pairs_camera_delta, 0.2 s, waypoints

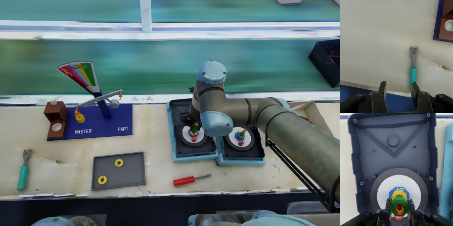R 101 56 800, -4 52 85, 100 1 4, 27. L -612 120 607, -3 53 85, 98 -17 14, 43. Camera 799, 4 -53 -85

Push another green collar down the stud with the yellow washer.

R: position x=-4 y=+10 z=+17 rotation rx=+0.0 ry=+0.3 rz=+0.3 grip=-27 | L: position x=+0 y=+0 z=+0 rotation rx=-0.1 ry=+0.0 rz=+0.0 grip=-1
